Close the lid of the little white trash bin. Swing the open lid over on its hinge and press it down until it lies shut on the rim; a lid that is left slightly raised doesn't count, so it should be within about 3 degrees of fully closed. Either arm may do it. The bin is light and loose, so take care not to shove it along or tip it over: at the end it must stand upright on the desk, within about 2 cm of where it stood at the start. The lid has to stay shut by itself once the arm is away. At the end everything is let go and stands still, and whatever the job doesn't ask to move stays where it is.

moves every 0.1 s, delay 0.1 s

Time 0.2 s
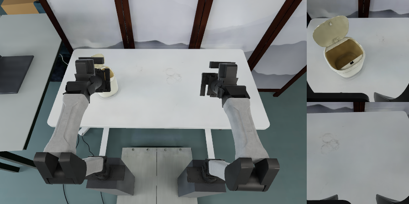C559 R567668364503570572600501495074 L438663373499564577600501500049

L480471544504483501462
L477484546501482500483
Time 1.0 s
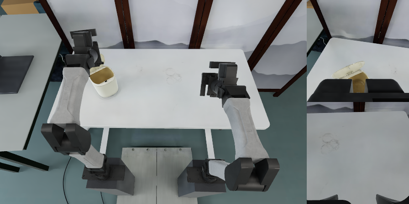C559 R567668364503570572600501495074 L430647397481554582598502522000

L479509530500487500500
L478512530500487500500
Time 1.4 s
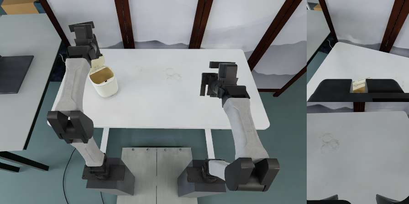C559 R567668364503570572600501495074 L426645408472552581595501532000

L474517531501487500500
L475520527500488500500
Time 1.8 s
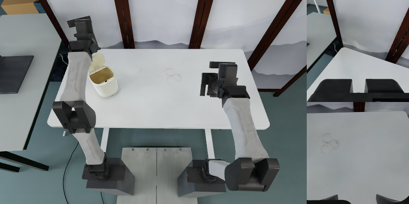C559 R567668364503570572600501495074 L420646417464548580591501541000

L484518512499493499500
L485518511499494499500
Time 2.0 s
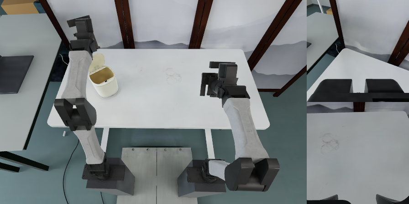C559 R567668364503570572600501495074 L418647419462548579590501543000

L484519512499494499500
L485521512498494499500
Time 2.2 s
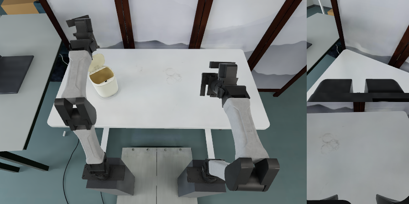C559 R567668364503570572600501495074 L417647421461546579590500545000

L487522511497495499500
L491516509498495499500
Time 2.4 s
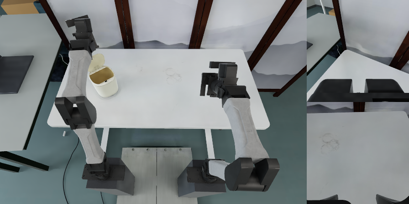C559 R567668364503570572600501495074 L416648422460546579589500546000

L494509506498495499500
L495508504498495500500
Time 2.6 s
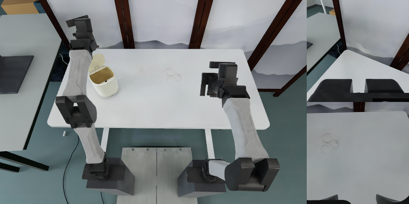C559 R567668364503570572600501495074 L415648423459546579589500546000

L495511504498496500500
L496517504497497499500
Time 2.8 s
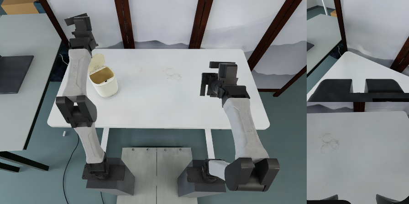C559 R567668364503570572600501495074 L415646423458545579588499548000

L497519504496497499500
L497519504496498499500
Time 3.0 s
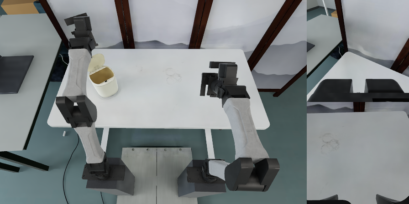C559 R567668364503570572600501495074 L415646423457545579588499548000

L497518504496498499500
L498519504496498499500
L498518504496498499500
L498519504496498499500
L497519504496498499500
L497519504496498499500
L498519504496498499500
L498519504496498499500
L497528506496498499500
L496536507496498499500
L499544501494498498500
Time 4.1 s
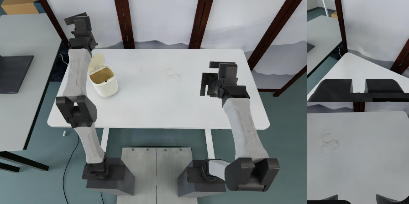C559 R567668364503570572600501495074 L415645424457543580588498548000

L503548491491498498500
L511535479491498497500
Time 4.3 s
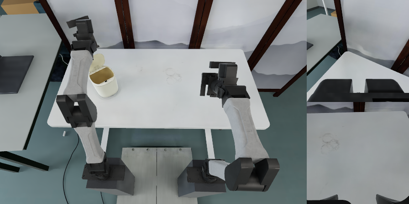C559 R567668364503570572600501495074 L415652425457546578588500548000

L517519469493498496500
L522508463494498495500
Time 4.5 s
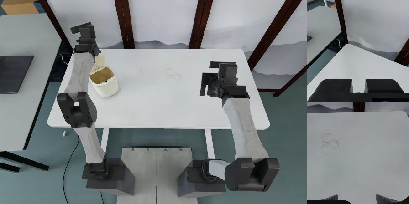C559 R567668364503570572600501495074 L415660422458551575587501549000

L526508463494498495500
L524517466492497494500
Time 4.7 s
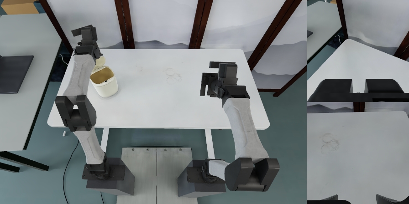C559 R567668364503570572600501495074 L419659416459554573588501548000

L522528467490497494500
L520536470489497494500
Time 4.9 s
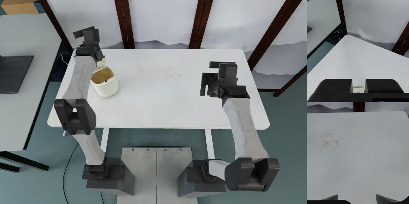C559 R567668364503570572600501495074 L423660411460557572588500548000

L519539471489497493500
L517540474491498494500
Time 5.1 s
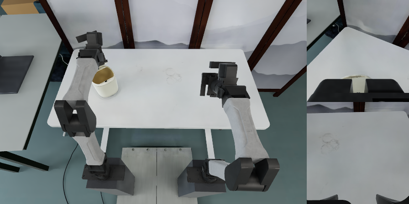C559 R567668364503570572600501495074 L426665407461562568587501549000

L514540477493498496500
L511530484496498497500
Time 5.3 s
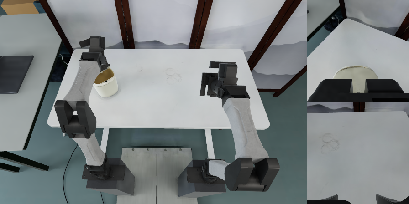C559 R567668364503570572600501495074 L428671404462566565587501549000

L508528488498499498500
L506526490
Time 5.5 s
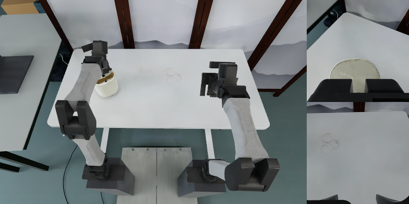C559 R567668364503570572600501495074 L429676402463568564587501550000

L504524489
L504524490497499499500
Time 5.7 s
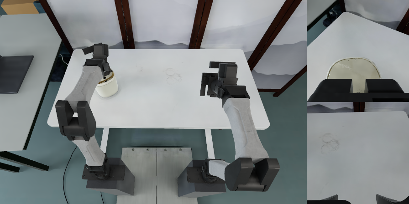C559 R567668364503570572600501495074 L429679402463567564587500550000

L504521491
L503517492
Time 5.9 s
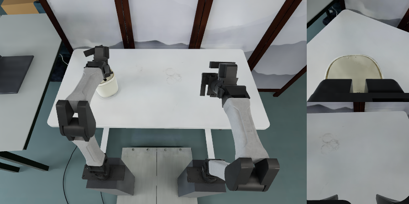C559 R567668364503570572600501495074 L430681401463567564587500550000

L503516492
L503517493497499499500
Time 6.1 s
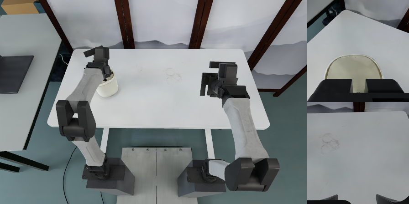C559 R567668364503570572600501495074 L430681402463567565587499550000

L501511494496499499500
L500505495496499499500
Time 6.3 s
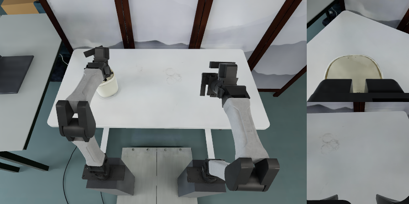C559 R567668364503570572600501495074 L430681402463566565587499550000

L500504496496499499500
L500505498
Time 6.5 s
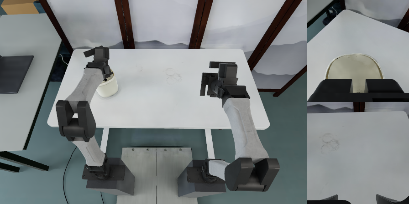C559 R567668364503570572600501495074 L430681401463567564587500550000

L501505500
L501507499
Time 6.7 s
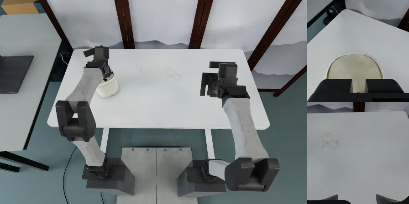C559 R567668364503570572600501495074 L430681401463567564587500550000

L501507499
L500507499
L500507499
L501507499
L501507499
L501507499
L501507499
L501507499
L500506500
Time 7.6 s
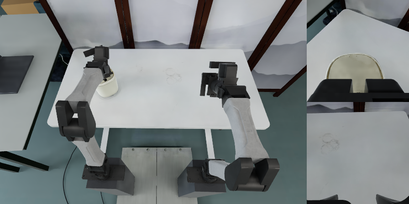C559 R567668364503570572600501495074 L430681401463568564587500550000

L500506500
L500505501
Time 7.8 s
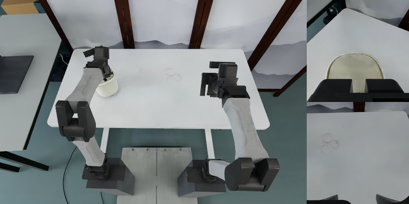C559 R567668364503570572600501495074 L430681400463568563586500550000

L501505501
L501505501
L501506501
L500506501
L500506501
L501505501
L501506501
L499492502501500501500
L497478503503500503500
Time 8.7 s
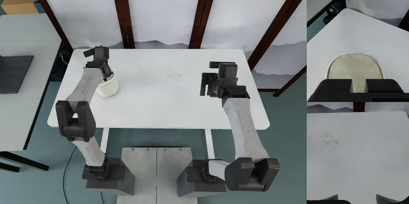C559 R567668364503570572600501495074 L430681400463568563586500551000

L501460496504500503540
L504448486503500503540
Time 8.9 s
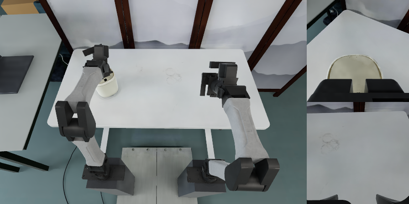C559 R567668364503570572600501495074 L430678401463568564586500551004

L508451475503500503540
L511455473506500502540
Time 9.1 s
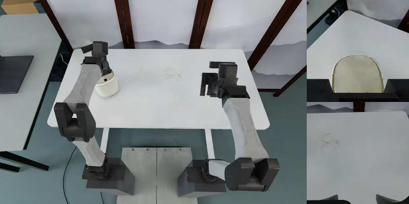C559 R567668364503570572600501495074 L430672398462569562586502550039

L511464473506499502526
L507477481504499501515
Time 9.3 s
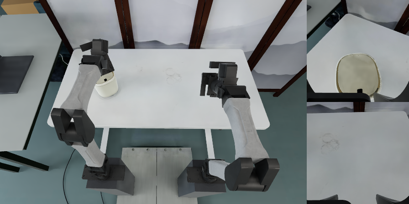C559 R567668364503570572600501495074 L432666394463567564587501549067

L505489482502499501500
L504495482
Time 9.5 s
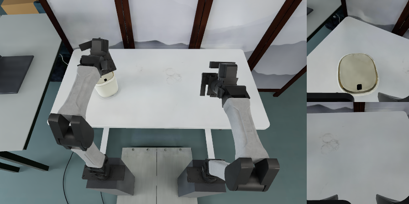C559 R567668364503570572600501495074 L434662391463566565587500549075

L505497480
L504500480
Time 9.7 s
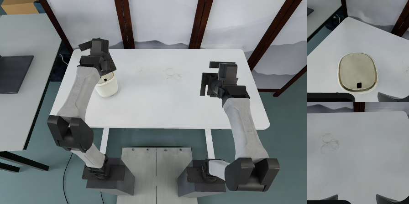C559 R567668364503570572600501495074 L435661390463565566587499549074

L502503484
L500508488
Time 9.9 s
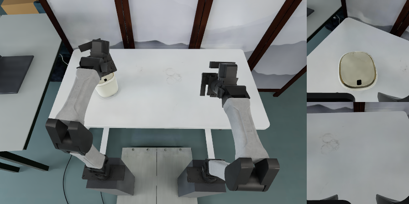C559 R567668364503570572600501495074 L435660388463565567587499549074

L500511490
L499513491
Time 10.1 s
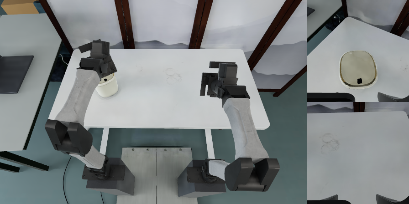C559 R567668364503570572600501495074 L436661387463565566587499550074

L500512493499499501500
L500509493
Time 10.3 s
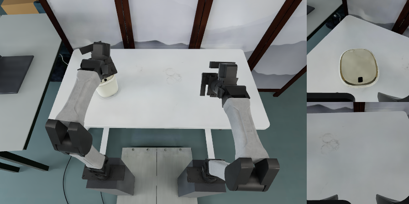C559 R567668364503570572600501495074 L436663386463566565587500550074

L500505493
L500503494
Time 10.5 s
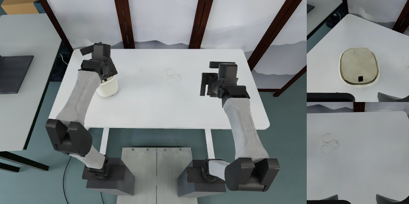C559 R567668364503570572600501495074 L436664386463566565587500550074

L500502494
L500502494
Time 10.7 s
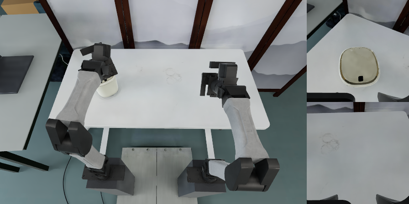C559 R567668364503570572600501495074 L436664386462566565587500550074

L500502494
L500502494
L500501495
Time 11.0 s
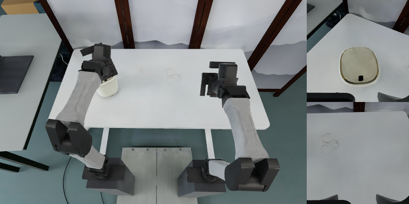C559 R567668364503570572600501495074 L436664385462566565587500550074

L499500497
hold
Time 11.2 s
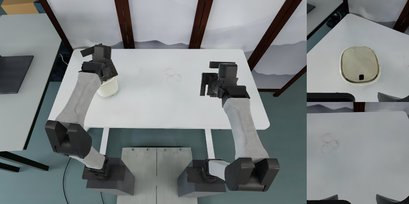C559 R567668364503570572600501495074 L436664385462566565586500550074

hold
hold
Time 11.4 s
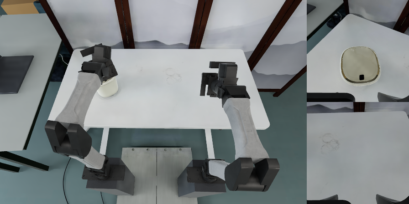C559 R567668364503570572600501495074 L436664385462566565586501550074

hold
hold
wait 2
